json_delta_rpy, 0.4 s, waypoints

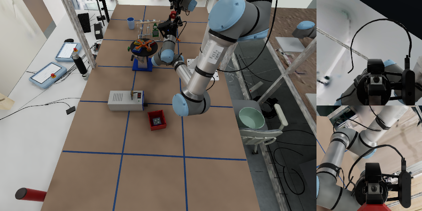R 300 26 516, 13 94 -30, 50 20 84, 64. L 302 52 507, -12 -94 31, -86 26 45, 46. Camera 377 1107 1048, 1 -55 -83, -100 -3 1

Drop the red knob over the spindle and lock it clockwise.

{"right": {"position": {"x": 1.5, "y": 14.8, "z": -4.6}, "rotation": {"roll": 0.0, "pitch": 0.1, "yaw": 0.1}}, "left": {"position": {"x": 0.1, "y": -0.2, "z": 0.0}, "grip": 0.07}}
